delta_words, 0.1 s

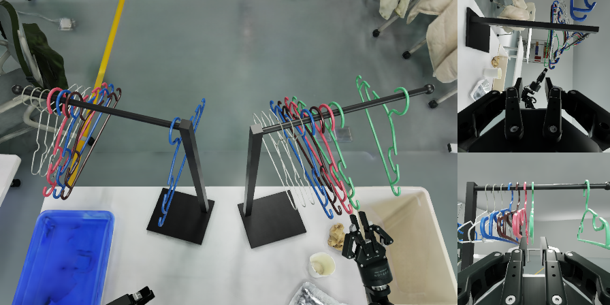R 318 816 254, -29 -45 85, 95 0 32, 22. L -214 887 84, 83 5 56, -1 -100 9, 39. Camera 1223, -1 88 48, 100 1 0

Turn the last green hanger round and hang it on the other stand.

R left 5 up 7 away 12 tipaway 0 open 1 L right 0 tipaway 0 open 1
